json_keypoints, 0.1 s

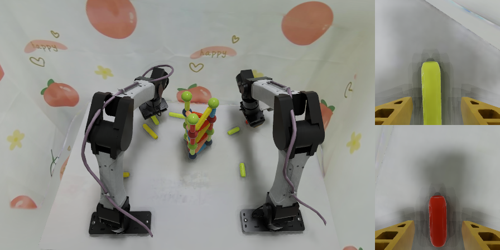R 395 -249 33, 15 -30 -94, -95 -31 -5, 43. L 433 170 30, 26 17 -95, 49 -87 -2, 42. Camera -124 20 829, 52 0 -85, -1 -100 -1
{"right": {"points": [377.4, -212.8, 146.7, 424.9, -238.8, 35.0, 364.8, -258.5, 32.0]}, "left": {"points": [401.2, 149.9, 144.4, 448.1, 142.8, 29.8, 417.7, 197.2, 31.0]}}

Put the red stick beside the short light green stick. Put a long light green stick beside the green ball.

{"right": {"points": [373.1, -213.0, 129.6, 420.3, -239.0, 17.6, 359.6, -260.1, 15.4]}, "left": {"points": [398.5, 155.8, 129.0, 444.8, 148.6, 14.0, 413.4, 203.8, 15.4]}}
